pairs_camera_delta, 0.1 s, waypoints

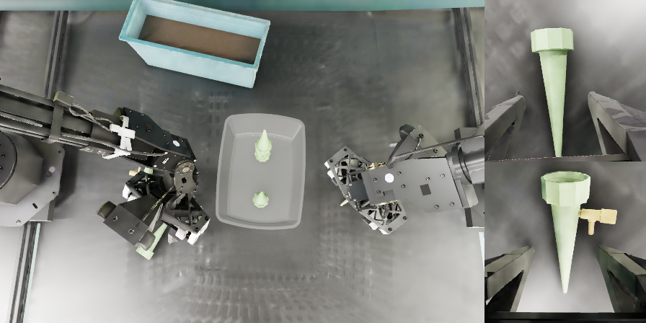R 218 57 666, 18 12 98, 61 77 -21, 48. L -155 129 664, -31 68 67, -83 -53 16, 46. Camera 686, -3 -24 -97

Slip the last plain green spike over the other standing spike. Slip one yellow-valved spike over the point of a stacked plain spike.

R: position x=+3 y=+0 z=+2 rotation rx=+0.9 ry=+0.9 rz=-0.5 grip=-43 | L: position x=+0 y=+0 z=+1 rotation rx=+0.4 ry=-0.1 rz=-0.5 grip=-45
